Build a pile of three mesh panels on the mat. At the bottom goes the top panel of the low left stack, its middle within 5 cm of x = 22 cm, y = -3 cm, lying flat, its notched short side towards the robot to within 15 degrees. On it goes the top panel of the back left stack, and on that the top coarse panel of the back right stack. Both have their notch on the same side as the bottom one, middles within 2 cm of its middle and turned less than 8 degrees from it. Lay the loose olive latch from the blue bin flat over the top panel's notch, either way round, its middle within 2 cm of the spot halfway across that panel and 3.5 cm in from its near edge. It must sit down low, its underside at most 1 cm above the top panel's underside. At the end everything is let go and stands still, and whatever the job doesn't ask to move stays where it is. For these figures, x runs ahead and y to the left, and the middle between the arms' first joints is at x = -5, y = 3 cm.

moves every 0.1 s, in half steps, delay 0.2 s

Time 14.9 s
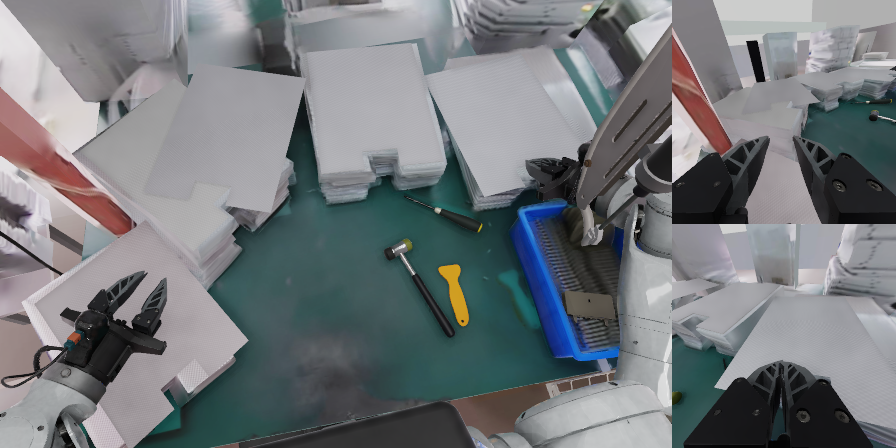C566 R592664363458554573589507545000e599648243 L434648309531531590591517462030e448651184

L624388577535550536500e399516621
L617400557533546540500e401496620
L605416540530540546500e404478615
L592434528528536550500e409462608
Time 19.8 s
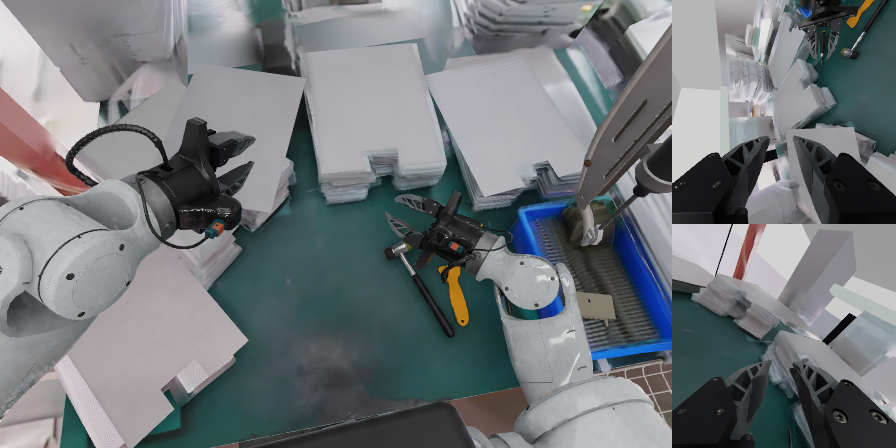C566 R523665338421520558539443573029e581654222 L471614335546549574481587454030e393621237

R471500480507494493500
R472498477506494495500
R477498483504494496500
R482498486503496497500
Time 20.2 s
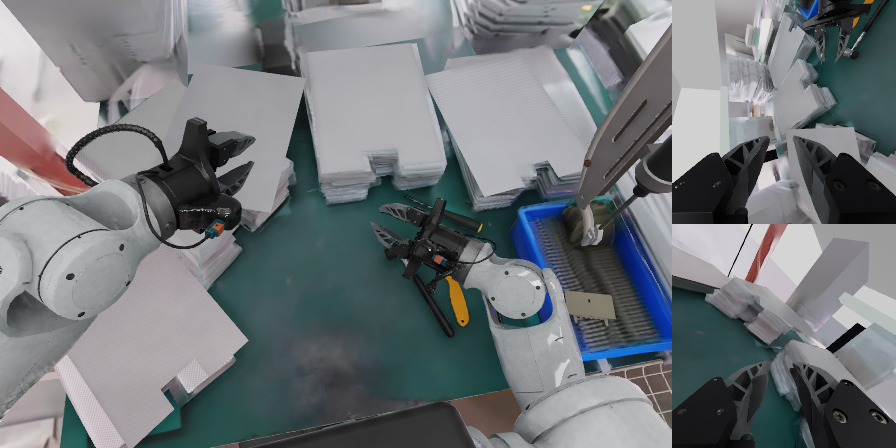C566 R517665334420522555533439572029e581654220 L471614335546549574481587454030e393621237

R485498489503496497500
R486498491
R488500492504498499500
R489500491504498499500
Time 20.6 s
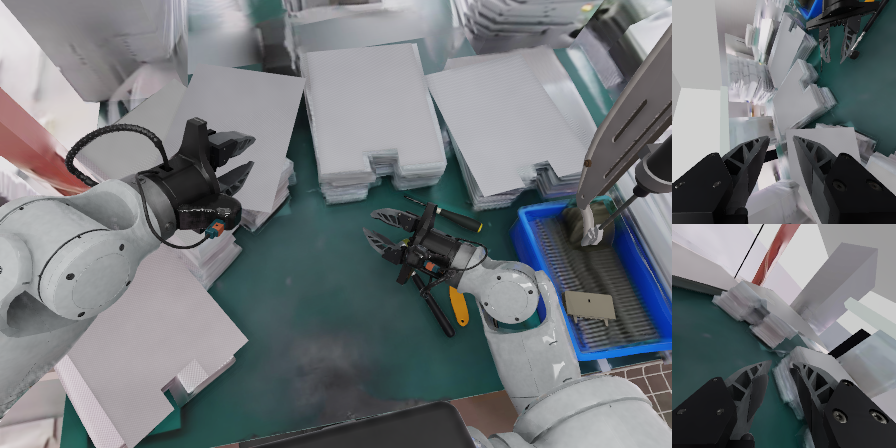C566 R514665332418522553530437572029e581654219 L471614335546549574481587454030e393621237

R488500489503498497500
R492498494
R495498497
hold
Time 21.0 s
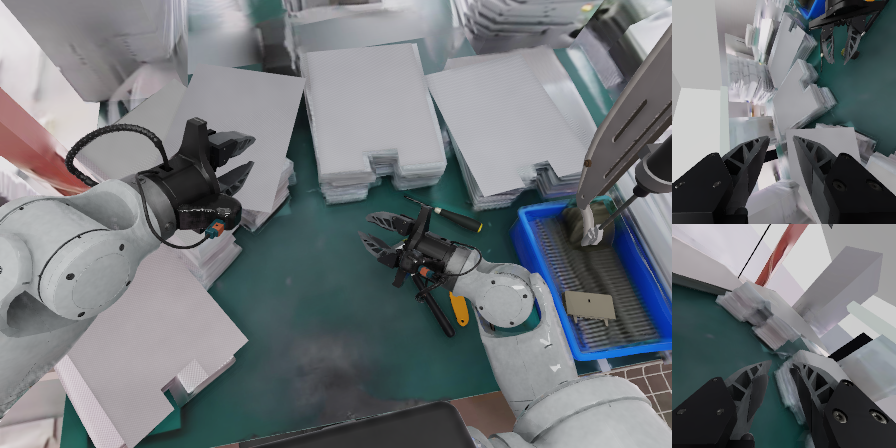C566 R512665330418522553527435570029e581653218 L471614335546549574481587454030e393621237

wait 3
R494498500500498500500e503500503
R479496500504494499500e506502513
R457492500509490498500e508506525
R436488498512486495500e513508536
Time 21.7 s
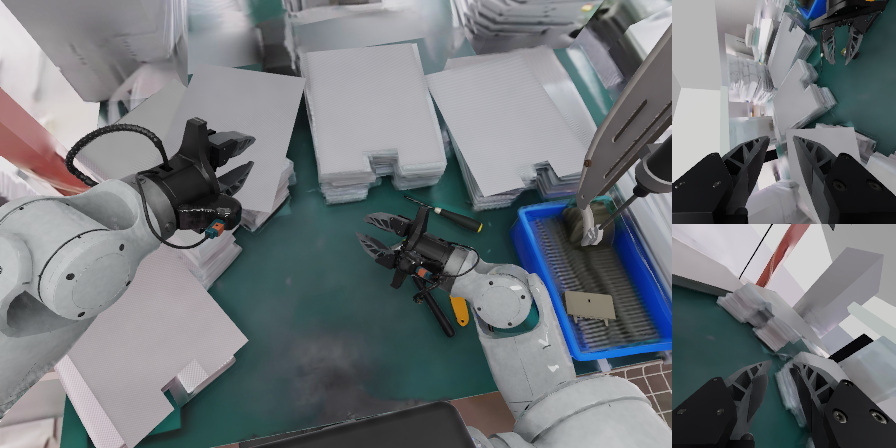C566 R510665330417522552526434570029e581654220 L471614335546549574481587454030e393621237

R420486494516482494500e516508548
R406486484520478493500e518508556
R400488474523474490500e520504562
R396492464526472490500e524502569
